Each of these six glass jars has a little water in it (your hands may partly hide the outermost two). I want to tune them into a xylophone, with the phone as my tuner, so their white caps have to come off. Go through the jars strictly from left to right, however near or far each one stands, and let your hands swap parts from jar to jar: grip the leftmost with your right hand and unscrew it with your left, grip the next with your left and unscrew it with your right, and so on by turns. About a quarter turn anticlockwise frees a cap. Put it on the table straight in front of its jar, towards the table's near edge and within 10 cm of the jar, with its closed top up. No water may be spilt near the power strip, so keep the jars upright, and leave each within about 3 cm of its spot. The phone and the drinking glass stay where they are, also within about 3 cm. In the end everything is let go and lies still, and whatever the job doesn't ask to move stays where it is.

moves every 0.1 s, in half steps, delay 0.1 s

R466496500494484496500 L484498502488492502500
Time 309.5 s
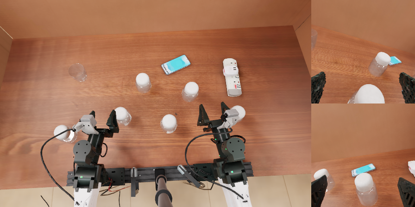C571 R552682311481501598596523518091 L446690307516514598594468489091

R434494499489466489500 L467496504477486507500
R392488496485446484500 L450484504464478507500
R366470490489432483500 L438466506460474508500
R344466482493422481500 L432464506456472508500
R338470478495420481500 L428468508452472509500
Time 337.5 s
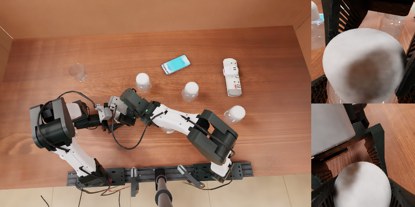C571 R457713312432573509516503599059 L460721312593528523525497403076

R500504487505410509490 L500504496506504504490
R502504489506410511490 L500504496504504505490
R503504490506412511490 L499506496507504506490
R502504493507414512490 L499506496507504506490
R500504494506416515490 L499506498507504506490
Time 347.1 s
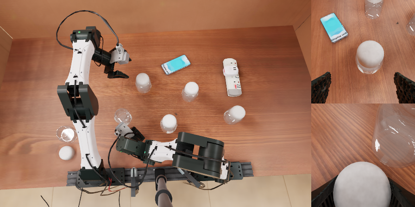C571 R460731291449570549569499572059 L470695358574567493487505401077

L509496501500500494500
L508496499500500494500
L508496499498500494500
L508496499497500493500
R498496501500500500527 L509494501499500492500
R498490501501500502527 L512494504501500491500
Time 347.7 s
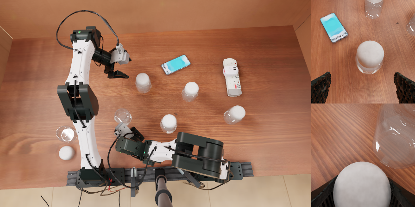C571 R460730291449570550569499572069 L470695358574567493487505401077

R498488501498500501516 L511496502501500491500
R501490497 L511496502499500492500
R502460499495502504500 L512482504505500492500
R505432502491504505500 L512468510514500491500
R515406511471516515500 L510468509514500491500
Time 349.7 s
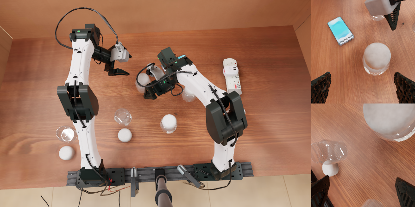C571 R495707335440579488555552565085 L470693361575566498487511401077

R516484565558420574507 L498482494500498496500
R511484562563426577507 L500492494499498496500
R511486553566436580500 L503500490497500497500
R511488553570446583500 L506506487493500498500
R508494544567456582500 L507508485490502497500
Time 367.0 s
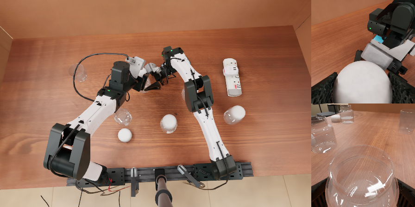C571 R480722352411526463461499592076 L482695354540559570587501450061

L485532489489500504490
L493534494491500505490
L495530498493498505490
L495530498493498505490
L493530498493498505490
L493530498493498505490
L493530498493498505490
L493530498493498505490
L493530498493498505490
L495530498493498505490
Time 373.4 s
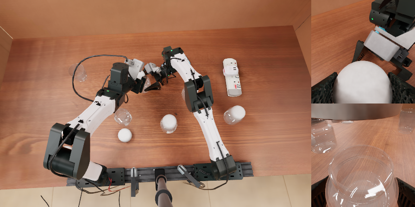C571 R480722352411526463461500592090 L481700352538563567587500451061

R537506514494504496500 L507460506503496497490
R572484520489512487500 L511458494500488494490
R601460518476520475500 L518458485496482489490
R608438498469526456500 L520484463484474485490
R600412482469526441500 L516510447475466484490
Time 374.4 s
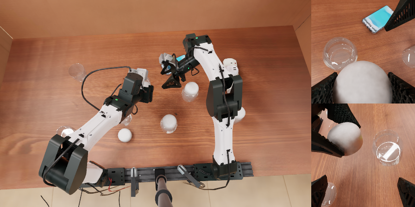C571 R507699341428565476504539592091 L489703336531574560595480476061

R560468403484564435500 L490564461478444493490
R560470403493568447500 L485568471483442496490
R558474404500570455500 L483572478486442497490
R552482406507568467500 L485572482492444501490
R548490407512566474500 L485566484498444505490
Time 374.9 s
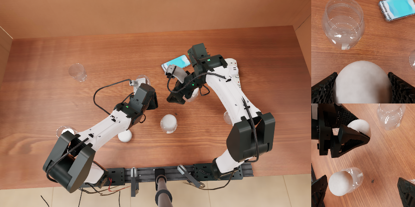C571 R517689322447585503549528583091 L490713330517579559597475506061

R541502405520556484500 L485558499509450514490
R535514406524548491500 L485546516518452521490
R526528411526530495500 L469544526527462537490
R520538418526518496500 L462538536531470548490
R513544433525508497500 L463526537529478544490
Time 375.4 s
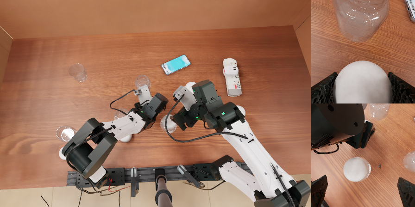C571 R521687302452581533567510574091 L489725331492574567596487525061

R511544445521504499500 L465520532526484540490
R512538463516502496487 L474510522518490530490
R512536474509502496487 L483510513510494522490
R509522490507502495493 L486506503507494514490
R507512495504500494500 L484504497504494509490
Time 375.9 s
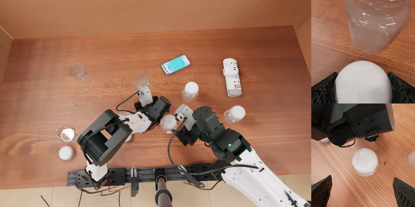C571 R521691293449575541565502576078 L485729334479566572595498530061

R506510500 L485504495501496508490
R506510500 L487506494501496508490
R504510499 L487506494501496508490
R504510499 L487506494500496506490
R504510499 L487506494500496506490
R506510500 L487506494501496508490
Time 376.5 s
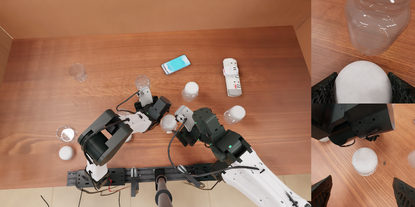C571 R521691293450575542565502576078 L485729334479565573595498530061

R504510499 L487506494501496508490
R504510499 L487506494501496508490
R504510499 L487504494500496506490
R504510499 L487506494501496508490
R504510499 L487506494500496506490
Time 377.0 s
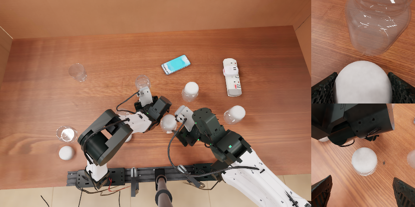C571 R521691293450576542565501576078 L485729334478565573595498530061

R504510499 L487506494500496506490
R504510499 L489506493500496506490
R504510499 L489506493500496506490
R502506499 L489506493500496506490
L490506495500498506490
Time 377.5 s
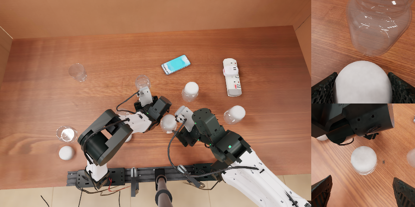C571 R522692293451576542566500575078 L484729334478565573595498530061

L492506495
L492508495
L492506495
L492506495
L492506495
L492506495
L492506495
L492506495
L494506496
L496508495
L497506497
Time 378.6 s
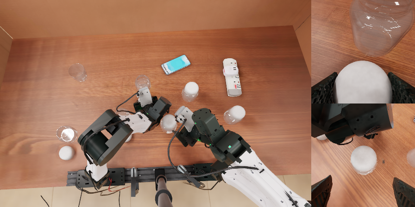C571 R522692293451576542565500576078 L483729334476564573595500531061

L497506497
L499506498
L499506498
R502504499 L502498499500500500525
R503506497 L505488502501500497525
R501504497 L508484504501500497515
R500498500 L511478507502502495500
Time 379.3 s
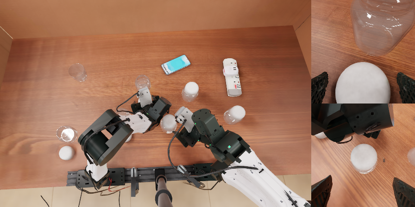C571 R522693292452577542565500576078 L483729333475565572595502531084

R503496497499500503500 L520444507507502491500
R506496493 L528412507508502486500
R507482491503498503500 L556372500510516471500
R507470491506498504500 L582348497510530453500
R506468493506500504500 L583362477506550447500
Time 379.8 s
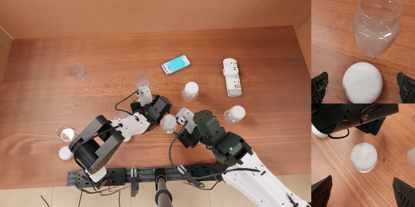C571 R523692291451576542565499576078 L487715332484565575596494526084

R503468497504500505500 L576388459502566448500
R501468502505502507500 L548438429500584466500
R500468504503504507500 L528476408503596484500
R500474506501506504500 L514496401512600498500
R502478510501506502500 L515494396524604502500
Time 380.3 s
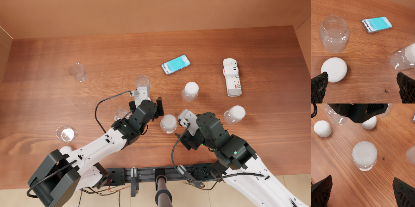C571 R524691290451576543565499576078 L493701319534559573593470481084

R496480512 L519496397536602506507
R492480514 L522496398545600507507
R489486515501502504500 L524504399552596508500
R485490518 L525510401556592507500
R475504524502498506500 L537514422549582505500
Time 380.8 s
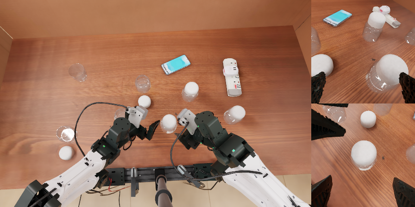C571 R523692291451576543565499576078 L493702302570541559568486428091

R470520528 L547518442539574502500
R475534520496496500500 L545514466526556501500
R483534511495496498500 L535522474510542503500
R487516505 L523506481506528498500
R491506499 L514492491505518496500
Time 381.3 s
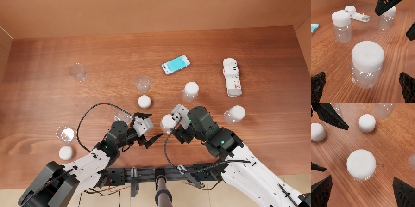C571 R519697296452576543565499576078 L500707296584536540543499410091

R495500498 L509484495504512494500
R495500498 L506484498504508494500
R495500498 L506484500502506495500
R495500498 L504486500502506495500
R495500498 L504486500502506495500
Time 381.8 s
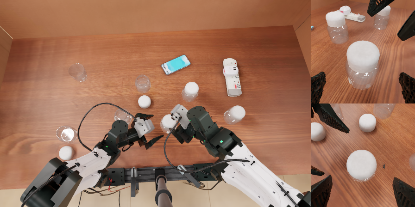C571 R519697297451576543565499576078 L500707295586535538541500409091

R495500498 L504486500502506495500
R497500497 L504486500503506497500
R497500497 L504486500503506497500
L504486500503504497500
L505486502503504497500
L505486502503504497500
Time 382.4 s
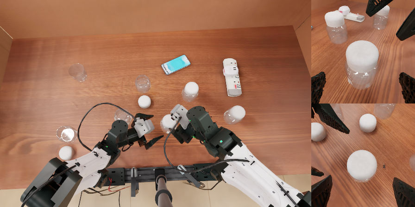C571 R519697296451576542564499576078 L500707295586535538540500408091

L505486502503504497500
L505486502502504495500
L505486502
L503488503
L503490503
L503490503
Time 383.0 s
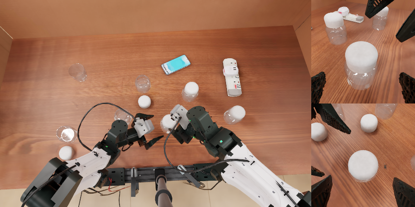C571 R518697296450576542564500577078 L500707295586534537539500408091

L503490503
L503490503
L503490503
L503490503
L503490503
L503492503
L501492504
R494512507498502501500 L511508513503504497500
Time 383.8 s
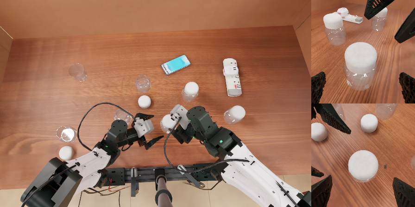C571 R518697296450576542564500577078 L501706295587533536538499408091

R487526511496502501500 L519522523504510494500
R485544516 L528554524500516496500
R484556519497504497500 L535568519499522496500
R484562519 L544568509497528497500
R484558519 L549558499499530496500
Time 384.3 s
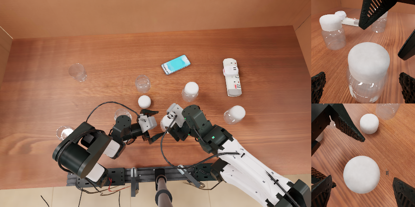C571 R514705300449575542563500578078 L507715301591528529530501405091

R489548515497504497500 L547540495500528494500
R494542513497504497500 L542530493500524496500
R497526510499506498500 L533520490499518498500
R500518506499506498500 L525512486501514497500
R501510504499504498500 L512508487499508498500
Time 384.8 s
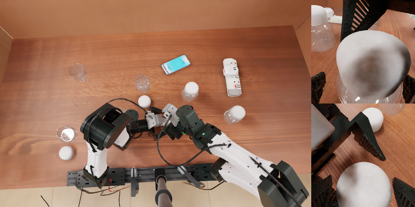C571 R511713302449576541562501578078 L514720303595524519519501402091

R501506502499502498500 L502508489
R503504501 L500506489
R503502503 L500506489
R503502503 L503506490
R503502503 L501506491
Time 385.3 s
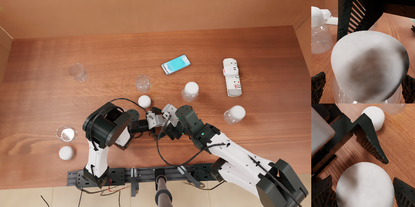C571 R511713302449576540562501578078 L514721303596523517518501402091

R503502503 L501506491
R503502503 L501506491
R503502503 L503506490
R503502503 L501506491
L501506491
L501506491
L501506491
L501506491
L501506491
L502506493
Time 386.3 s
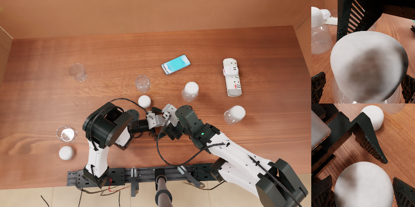C571 R511714303450576541563500578078 L514721303596523517517501402091

L500506494
L500506494
L500504496
L500504496
L500504496
L500504496
L500504496
L500502496
L500502496
L500502496
L500502496
R500498500500500500470 L500502496499500503472
R500498500500500500470 L500502496499500503472
R499498498500498500486 L499500498501498502486
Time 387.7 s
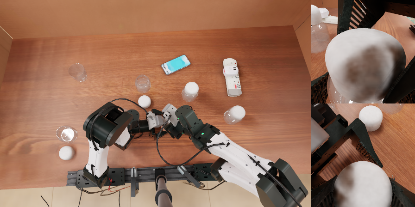C571 R511713303450576541564500577060 L514721302596524516516500401076

R499500498500498500488 L500500500501498502488
R499500498500498500488 L500500500501498502488
R499500498500498500488 L498500501501498502488
R499494503500490500490
R496488508501482502490
R493486505501458502490
R493488503503438501490
R494488500506424500490
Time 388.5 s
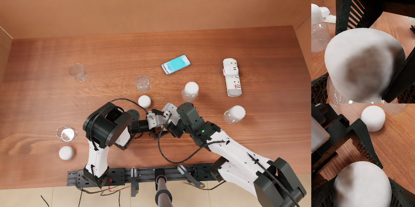C571 R511713304446577534555502584060 L514721303595524518519498402076

R492486496509416501490 L500500494
R492488495510412503490 L498502490505504502490
R492488495513412506490 L498502490507504502490
R493488494514412508490 L498502490507504502490
R493490494512412508490 L498502488507506502490
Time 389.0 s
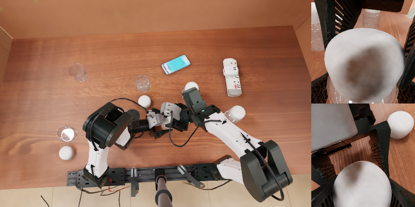C571 R511713304438578504510503599060 L514721303595524519520497402076

R494490496512412510490 L498502490507506502490
R495492498513414512490 L498502490507506502490
R497496497511416511490 L499502492507504502490
R497498497510416509490 L497502493507504502490
R497498497510432509490 L498502494507502502490
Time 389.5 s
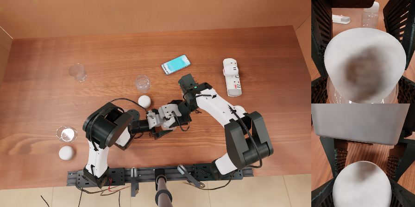C571 R511713302445578470457504590060 L514721303596524517519497402076

R500498500507446508490 L498502494507502502490
R499490503509466507490 L498502494505502502490
R498480505511480507490 L499502496
R498468505508490505490 L499502496
R498454507506494504490
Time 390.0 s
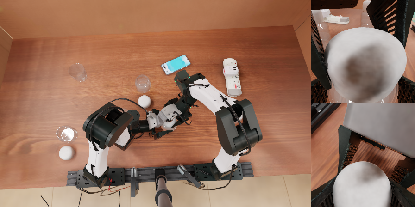C571 R511713301451578461439501579060 L514721302596524517518499402076

R504446509506498504490
R511442513508502505490
R518446513508502505490
R524452512508500504490
R529464515505502502490
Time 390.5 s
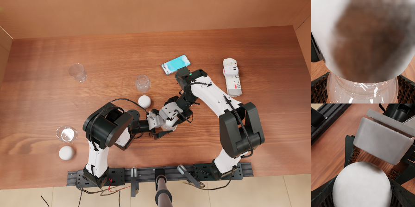C571 R513706300451577459438502578060 L514721302596524517517500401076

R529472519508500504490
R513480512507500506490
R501490504503498507490
R498490501503498507490
R499490503503500507490
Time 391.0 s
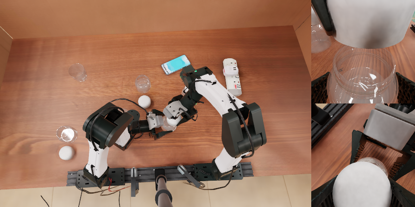C571 R516705301452578459438502578060 L514721302596524517517500401076

R499490503500500506490
R498488501500500506490
R498488501500500506490
R498490501500502506490
R499490503500502506490
R498490501500502506490
R498488501500502506490
R498490501500502506490
R498490501500502506490
R498490501500502506490
R498490501500502506490
R498490501500502506490
R498490501500502506490
R498490501
R498492501
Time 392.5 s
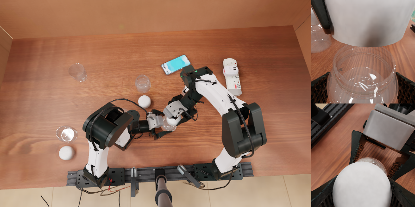C571 R516705301451577459438501578060 L514721302596524517517500402076

R500492500
R500492500
R500492500
R500492500
R500492500
R500492500
R500494500
R500496500
hold
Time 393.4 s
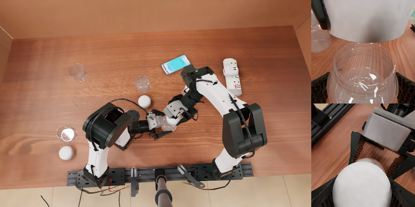C571 R515704301449576460438500578060 L514721302596524517517500402076

hold
hold
R502496499 L496498500500500500516
R503492501501500497490 L491496499500500500516
R501482497504502492490 L474482499501498497511
R500474496507502489490 L462460501507498495500
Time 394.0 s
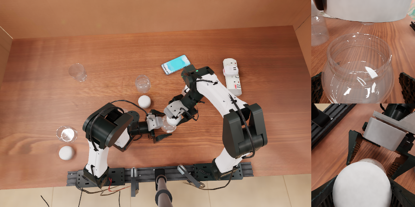C571 R516703301449576460438501579060 L512724300595528517519496402090

R507480478507512474490 L450438497508494493500
R514492463506522459490 L450422491509492490500
R522504440505540445490 L471406507507502485500
R530516433506556436490 L491396527506514481500
R530528433508572437490 L516394549505528479500
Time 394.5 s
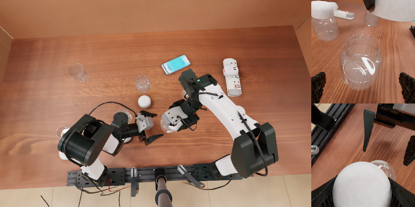C571 R518699291461587470449507586060 L502715299593529521525491404090

R527538441512584442490 L532392563507536480500
R521552454513596455490 L549412567508538486500
R513562465513602467490 L558428570508538493500
R504572477515608482490 L561442584513530501500
R499578485514610493490 L561454595517524506500
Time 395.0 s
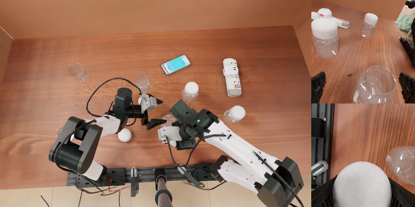C571 R518708278471596496495502600060 L509706314595531502509478403090

R496580491513612506490 L564452596522522509500
R494580496510612515490 L566452597526522512500
R495572508512608526490 L564456596531520514500
R497566520514604531490 L562458596536520516500
R505554537520592531490 L554462587538518516500
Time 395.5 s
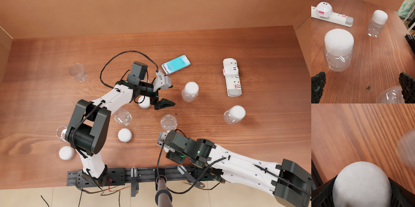C571 R512724275460589523550500587060 L520702331589546491501478402090

R514544548524580529490 L549466580539516513500
R520536548524562519490 L542470566536514510500
R524532540521546511490 L536474555531514510500
R520524531517532504490 L529476543527512505487
R519518523513522500490 L524478536524510502487
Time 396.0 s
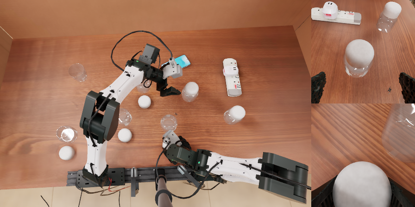C571 R512731280457578546575503566060 L525700341581558491495491400084

R513508517507514497490 L518474519518508497493
R509504512505508496490 L516470509515506494500
R510504509505506496490 L515470505512506493500
R507504508505506496490 L515470505510506492500
R507504506505506496490 L515470505510506492500
